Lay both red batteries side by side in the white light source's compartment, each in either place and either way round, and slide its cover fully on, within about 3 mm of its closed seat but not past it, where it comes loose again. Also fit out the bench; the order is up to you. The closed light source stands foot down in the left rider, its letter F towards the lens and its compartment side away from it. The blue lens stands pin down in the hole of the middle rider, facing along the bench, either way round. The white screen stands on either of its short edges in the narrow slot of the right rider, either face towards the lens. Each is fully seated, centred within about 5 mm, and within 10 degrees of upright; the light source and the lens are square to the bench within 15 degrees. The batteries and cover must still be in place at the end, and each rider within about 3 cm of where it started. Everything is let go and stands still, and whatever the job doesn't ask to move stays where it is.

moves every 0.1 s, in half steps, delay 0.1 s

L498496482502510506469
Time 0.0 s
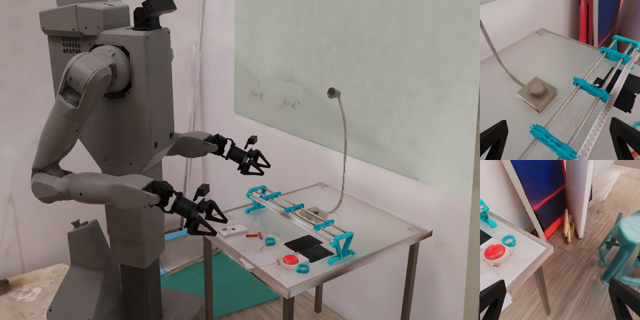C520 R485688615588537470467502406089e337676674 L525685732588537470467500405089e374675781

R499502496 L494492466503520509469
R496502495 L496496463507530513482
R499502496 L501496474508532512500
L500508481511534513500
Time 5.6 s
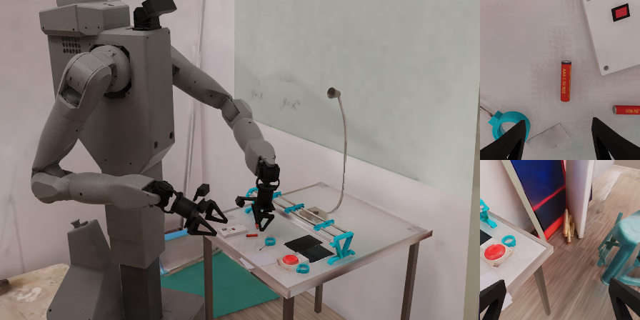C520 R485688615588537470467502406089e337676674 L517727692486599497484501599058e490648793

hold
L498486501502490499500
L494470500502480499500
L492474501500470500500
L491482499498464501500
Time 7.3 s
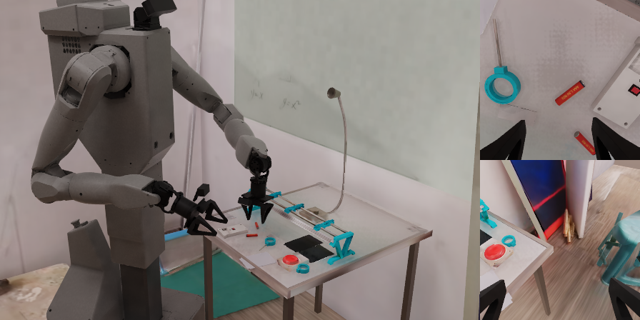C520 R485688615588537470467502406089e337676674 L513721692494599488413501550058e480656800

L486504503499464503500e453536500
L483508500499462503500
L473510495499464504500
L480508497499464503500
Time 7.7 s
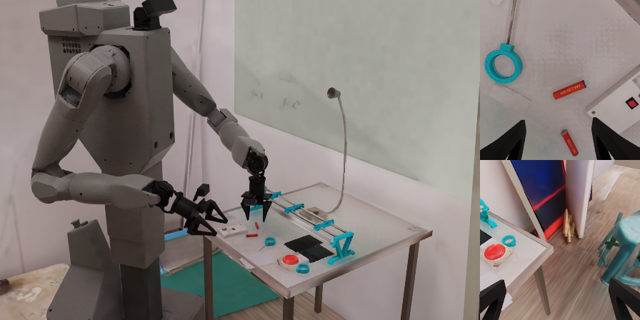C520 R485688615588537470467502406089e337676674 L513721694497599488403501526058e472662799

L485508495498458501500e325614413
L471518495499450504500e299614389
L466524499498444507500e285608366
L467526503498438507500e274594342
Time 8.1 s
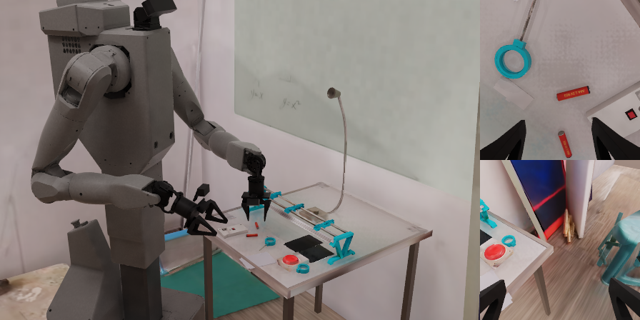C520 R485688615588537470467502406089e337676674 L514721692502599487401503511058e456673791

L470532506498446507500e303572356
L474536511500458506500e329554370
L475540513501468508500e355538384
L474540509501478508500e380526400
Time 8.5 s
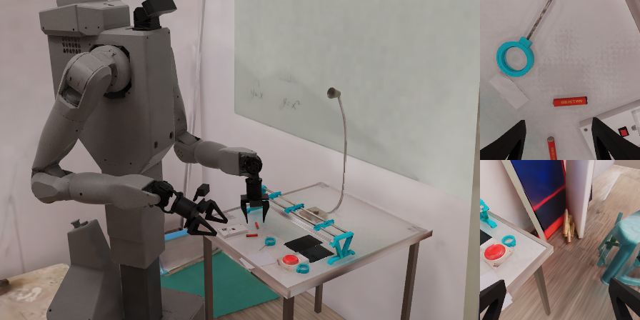C520 R485688615588537470467502406089e337676674 L513722692505599486400504494058e437682777

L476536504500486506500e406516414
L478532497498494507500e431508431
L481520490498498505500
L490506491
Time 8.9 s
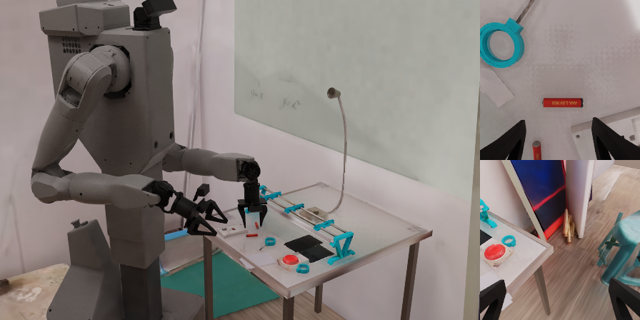C520 R485688615588537470467502406089e337676674 L510728693502599487401501486058e422685763

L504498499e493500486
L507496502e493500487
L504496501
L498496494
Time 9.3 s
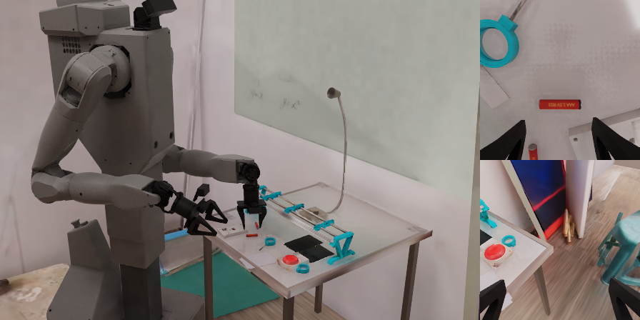C520 R485688615588537470467502406089e337676674 L510729694503599487401501486058e420685761

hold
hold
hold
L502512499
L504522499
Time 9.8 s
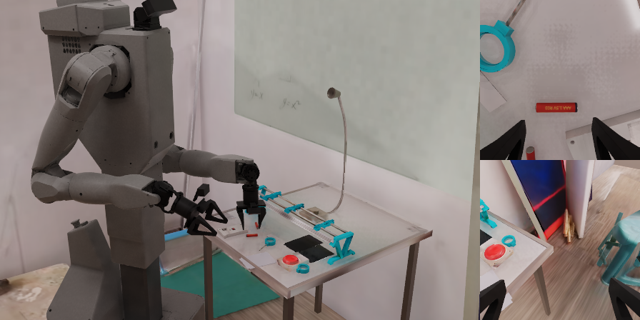C520 R485688615588537470467502406089e337676674 L510729693503599487401501486058e419685761

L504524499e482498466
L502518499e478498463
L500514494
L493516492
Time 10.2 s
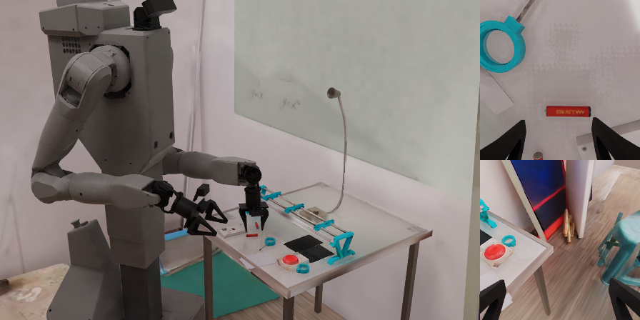C520 R485688615588537470467502406089e337676674 L512732693504599487401502485058e418685756

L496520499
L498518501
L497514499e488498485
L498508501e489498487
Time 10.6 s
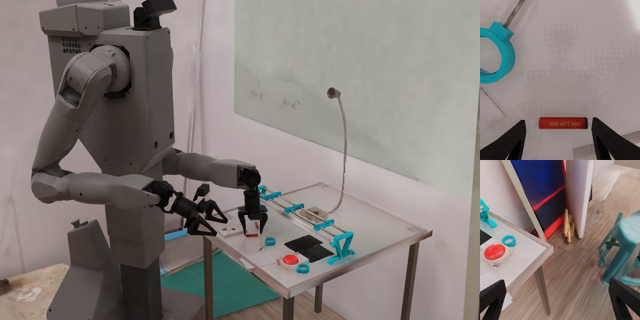C520 R485688615588537470467502406089e337676674 L511735692503599487401501486058e417685755

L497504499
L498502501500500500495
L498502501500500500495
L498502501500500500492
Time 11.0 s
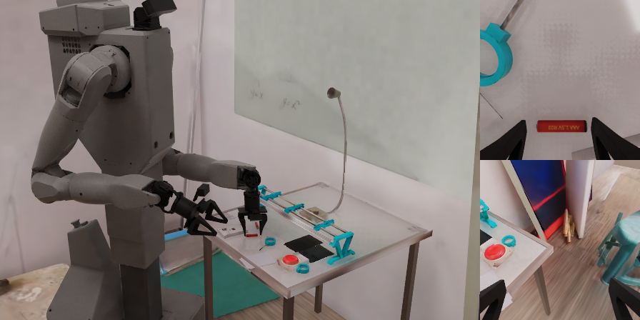C520 R485688615588537470467502406089e337676674 L511735692503599486401501486055e416685754

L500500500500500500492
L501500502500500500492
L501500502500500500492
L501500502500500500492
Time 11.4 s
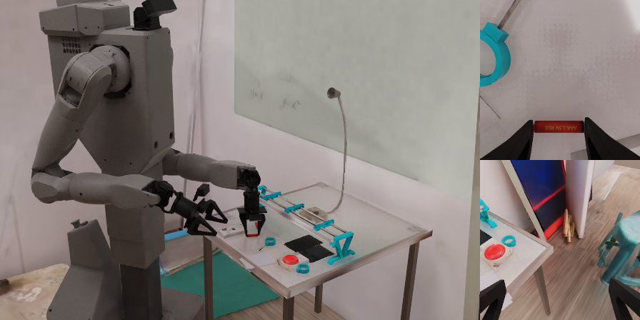C520 R485688615588537470467502406089e337676674 L511735692503599486401501486044e415685754

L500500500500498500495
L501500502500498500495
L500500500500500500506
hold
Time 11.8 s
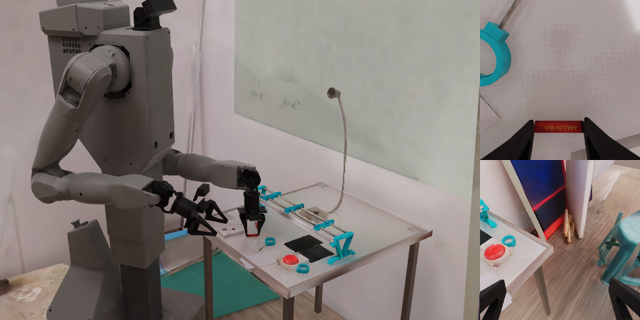C520 R485688615588537470467502406089e337676674 L511735692503599486401501486043e415685754

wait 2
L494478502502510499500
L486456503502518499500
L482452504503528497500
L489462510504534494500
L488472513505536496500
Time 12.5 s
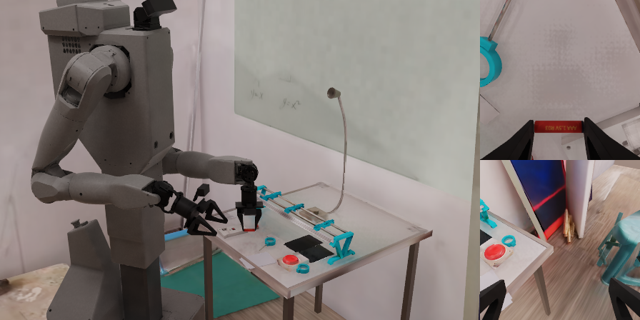C520 R485688615588537470467502406089e337676674 L507729691501599487400501500043e416685757

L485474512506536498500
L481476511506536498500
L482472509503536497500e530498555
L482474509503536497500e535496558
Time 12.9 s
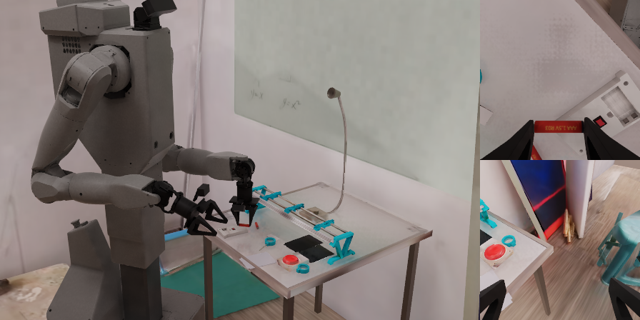C520 R485688615588537470467502406089e337676674 L502725693499600490403501525043e419685765

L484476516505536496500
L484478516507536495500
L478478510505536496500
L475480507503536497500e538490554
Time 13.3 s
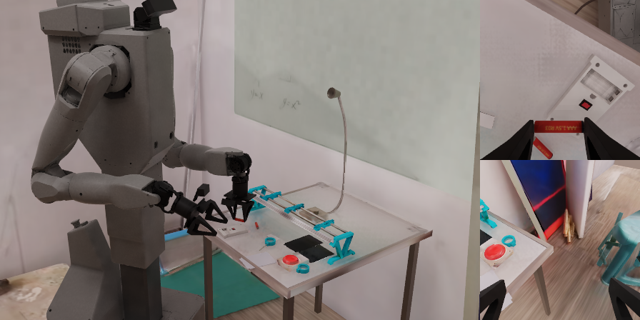C520 R485688615588537470467502406089e337676674 L498721695499600493413502549043e424684775

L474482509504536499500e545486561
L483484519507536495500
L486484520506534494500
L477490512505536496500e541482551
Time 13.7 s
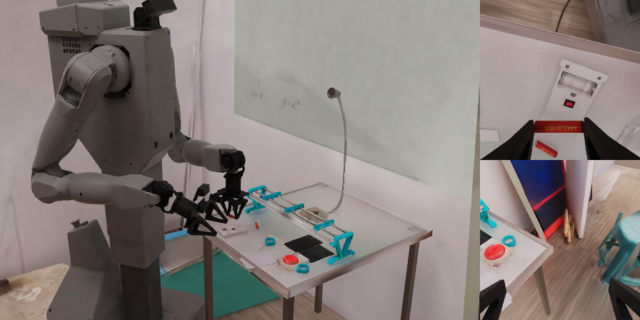C520 R485688615588537470467502406089e337676674 L492718696499600496428502569043e430682784

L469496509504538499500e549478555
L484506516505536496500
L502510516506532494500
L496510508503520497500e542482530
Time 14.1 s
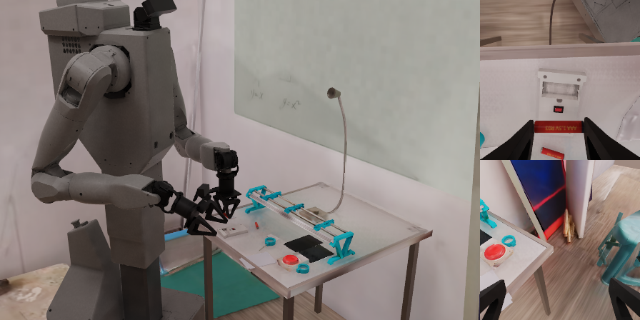C520 R485688615588537470467502406089e337676674 L486718697499600499447500585043e436679792

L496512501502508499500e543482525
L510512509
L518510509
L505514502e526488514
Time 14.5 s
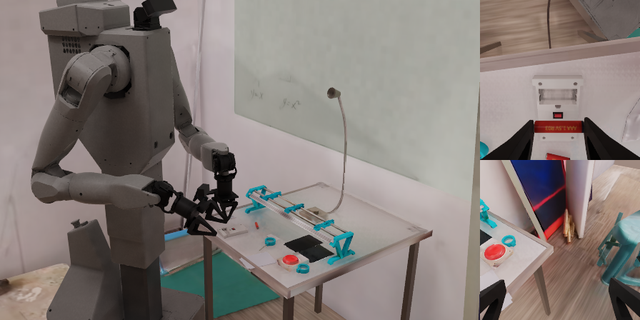C520 R485688615588537470467502406089e337676674 L485720697500600500454500589043e441677796

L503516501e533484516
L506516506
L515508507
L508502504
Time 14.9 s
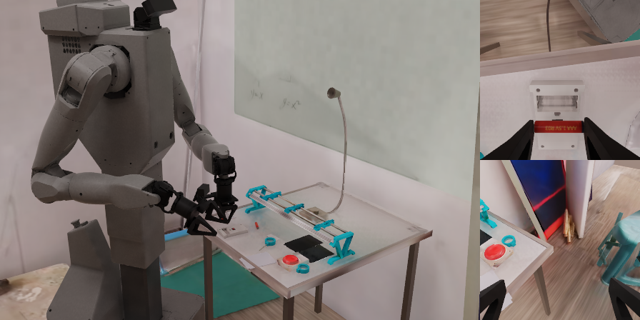C520 R485688615588537470467502406089e337676674 L484723697499600500454500589043e445675798

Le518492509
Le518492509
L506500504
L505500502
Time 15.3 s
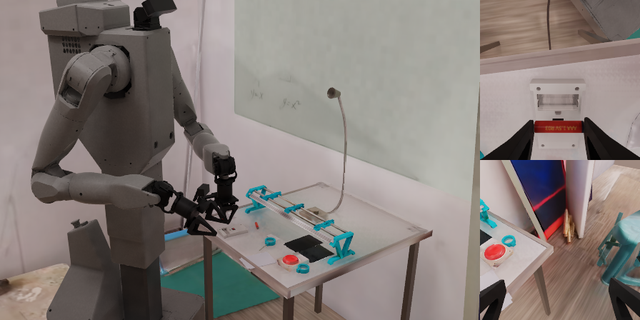C520 R485688615588537470467502406089e337676674 L485723697500600500454500589043e446674799

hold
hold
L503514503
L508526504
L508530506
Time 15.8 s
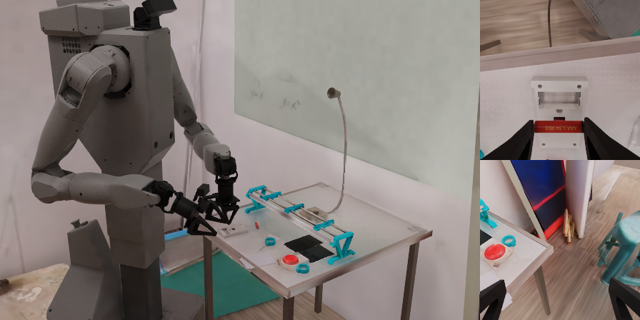C520 R485688615588537470467502406089e337676674 L486724697500600500453501588043e447674799

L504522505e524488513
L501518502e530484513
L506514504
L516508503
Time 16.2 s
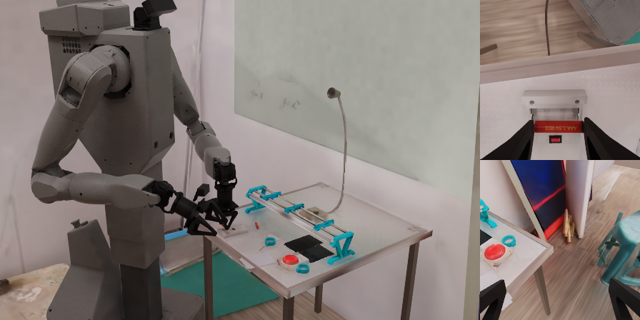C520 R485688615588537470467502406089e337676674 L485730698499600500454499589043e449673800

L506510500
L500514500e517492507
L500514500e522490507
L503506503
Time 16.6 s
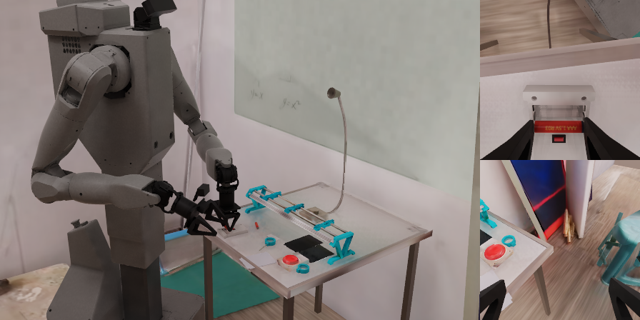C520 R485688615588537470467502406089e337676674 L486732698500600500454500589043e451672800

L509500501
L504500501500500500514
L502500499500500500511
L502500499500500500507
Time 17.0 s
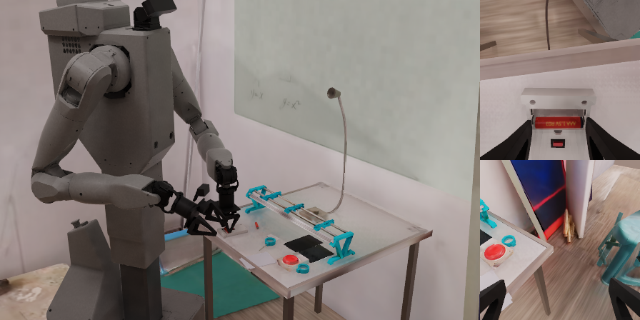C520 R485688615588537470467502406089e337676674 L486733698499600500454500589050e452671801

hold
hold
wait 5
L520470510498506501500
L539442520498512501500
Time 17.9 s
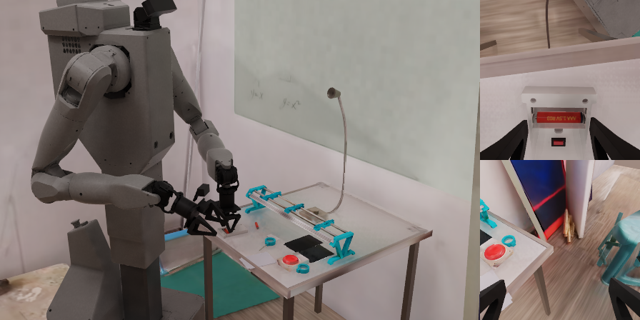C520 R485688615588537470467502406089e337676674 L486732698499600500454499589054e454671801

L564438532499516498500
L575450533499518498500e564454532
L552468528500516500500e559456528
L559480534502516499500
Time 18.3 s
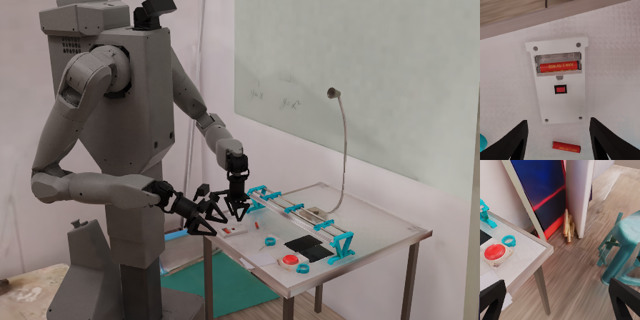C520 R485688615588537470467502406089e337676674 L496722703498600498464501593054e461665805

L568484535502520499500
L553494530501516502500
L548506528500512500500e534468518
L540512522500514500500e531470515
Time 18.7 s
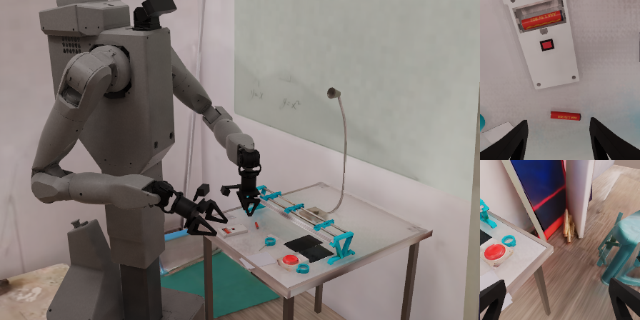C520 R485688615588537470467502406089e337676674 L506720708497600499476500597054e468659809

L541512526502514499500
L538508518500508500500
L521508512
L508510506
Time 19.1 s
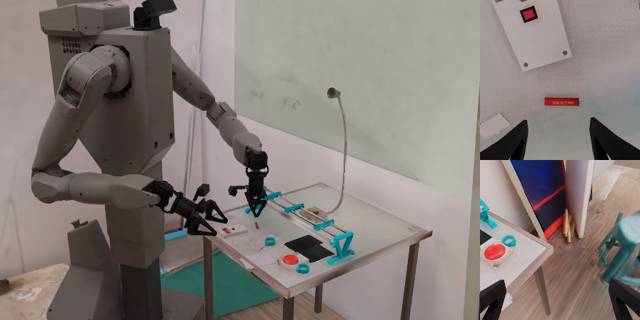C520 R485688615588537470467502406089e337676674 L513723712496600499484500599054e472655811

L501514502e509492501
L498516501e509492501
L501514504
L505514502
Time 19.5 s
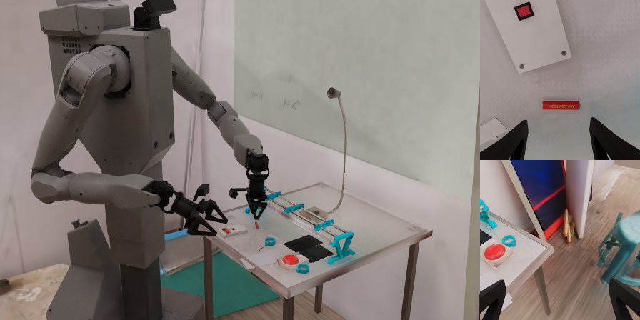C520 R485688615588537470467502406089e337676674 L513726712496600499484500599054e473655811

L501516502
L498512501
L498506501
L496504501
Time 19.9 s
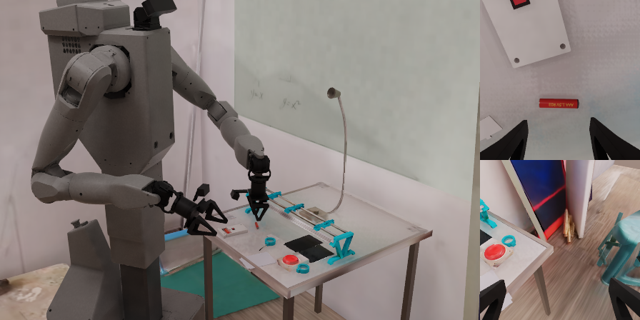C520 R485688615588537470467502406089e337676674 L515727713496600499483500599054e473655811

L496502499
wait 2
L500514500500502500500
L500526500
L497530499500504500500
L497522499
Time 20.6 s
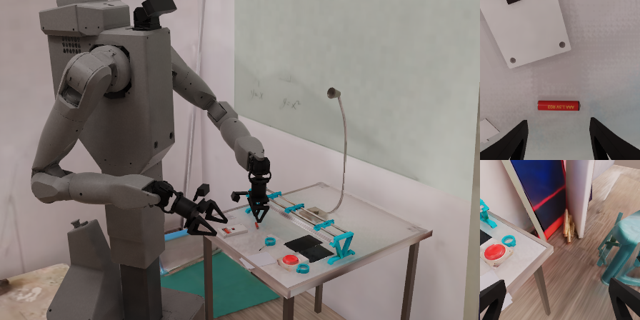C520 R485688615588537470467502406089e337676674 L515730713497600499484501599054e473655811

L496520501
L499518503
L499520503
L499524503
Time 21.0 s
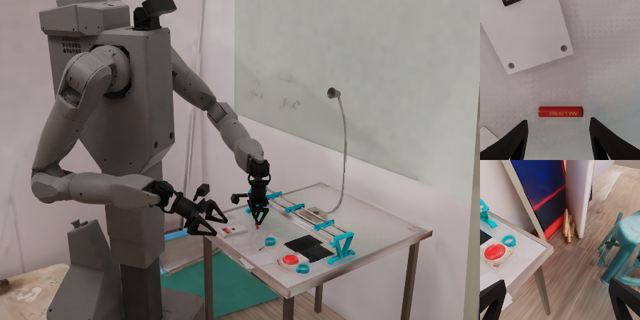C520 R485688615588537470467502406089e337676674 L515731712497600499485500599054e473656810

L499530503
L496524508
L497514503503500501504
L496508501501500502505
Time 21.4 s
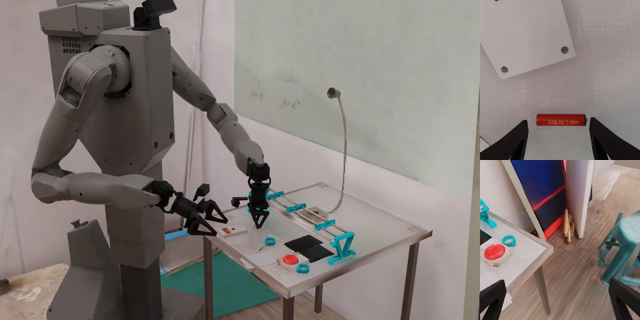C520 R485688615588537470467502406089e337676674 L515735712497600499485501599054e473656809

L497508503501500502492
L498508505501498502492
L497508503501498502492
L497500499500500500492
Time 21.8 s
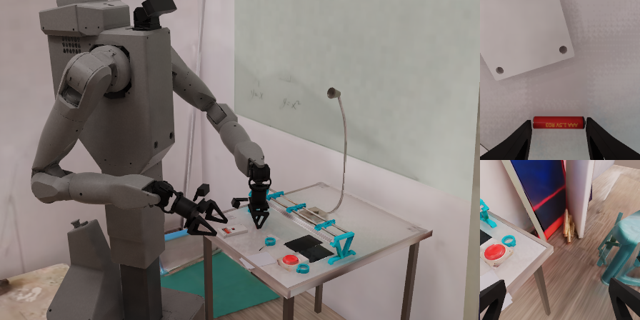C520 R485688615588537470467502406089e337676674 L515736713497600499485500599047e472657809

L499498498500500500495
L499498498500500500492
L501498497500500500495
L501498497500500500495
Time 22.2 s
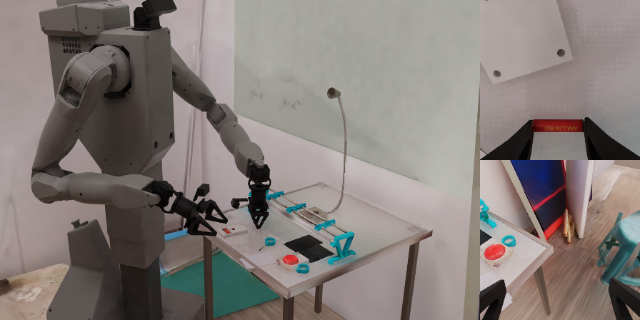C520 R485688615588537470467502406089e337676674 L515736713497600499485500599044e472657809

L499498498500500500506
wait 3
L481466490499494498500
L461430480501488497500
L437418465497482499500
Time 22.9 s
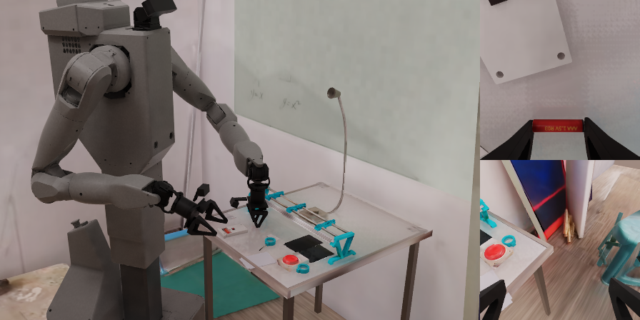C520 R485688615588537470467502406089e337676674 L513733712497600501482498598044e472657809

L430428463497478497500
L427452467499480498500
L429466468500484500500
L437474465500486500500e504504488
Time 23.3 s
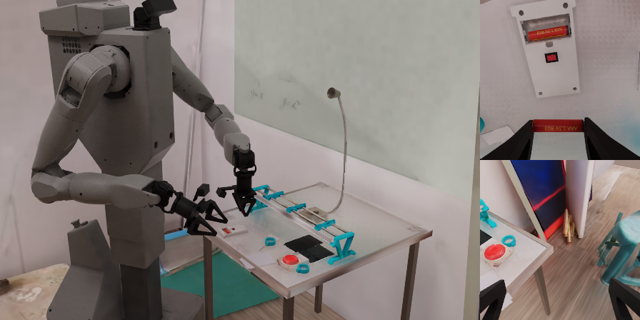C520 R485688615588537470467502406089e337676674 L501719706499600500468500595044e470658809

L443488469499486498500e508502487
L453496476499488498500
L470494476499488496500
L470500481499490498500
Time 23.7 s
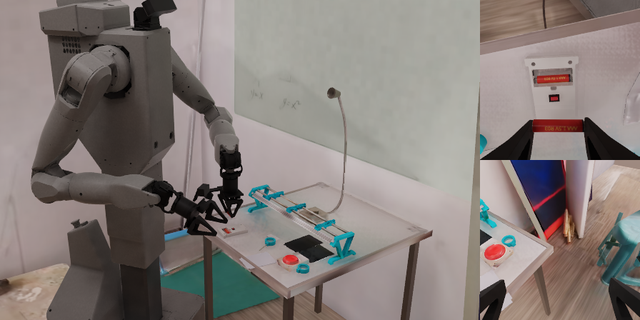C520 R485688615588537470467502406089e337676674 L489718701499600501458499591044e469660807

L473500484500494500500e514496491
L480512492e518488498
L496514499
L520506497
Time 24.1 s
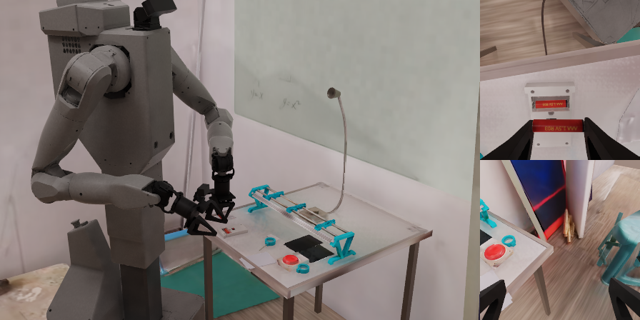C520 R485688615588537470467502406089e337676674 L482720698498600501456498590044e470660805

L513510500
L504516501e514490504
L503516501e516488503
L505510502
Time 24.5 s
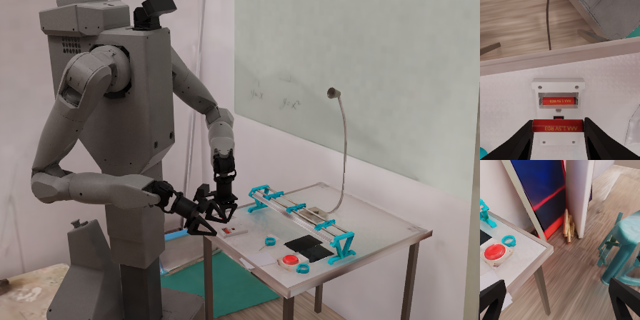C520 R485688615588537470467502406089e337676674 L483722697499600500456499590044e471660804

L513500502
L510500503
L508500504
L508500504
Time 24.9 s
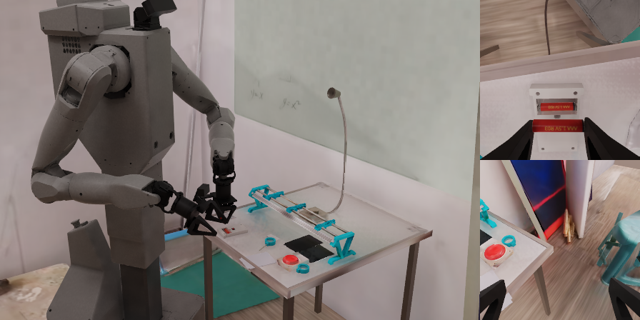C520 R485688615588537470467502406089e337676674 L483723697499600500456499590044e472659804

L508500504
L505500502
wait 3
L504516501
L506528500
